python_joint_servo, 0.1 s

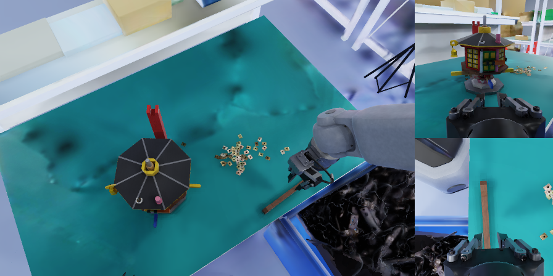R joints 63 55 -135 102 38 0 -41, 400 -273 71, -6 8 -99, 90 44 -1, 27. L joints -41 69 141 -124 -16 -30 11, 203 203 113, 90 -36 -23, -36 -93 4, 22. Camera 167 11 906, 45 -5 -89, -12 -99 0
right.servo_j([1.096, 0.962, -2.351, 1.774, 0.663, 0.003, -0.708])
right.gripper.move(0.027)
left.servo_j([-0.712, 1.204, 2.465, -2.162, -0.272, -0.526, 0.197])
left.gripper.move(0.022)

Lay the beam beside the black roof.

right.servo_j([1.099, 0.963, -2.363, 1.796, 0.629, -0.011, -0.682])
right.gripper.move(0.028)
left.servo_j([-0.714, 1.212, 2.461, -2.162, -0.272, -0.524, 0.203])
left.gripper.move(0.021)
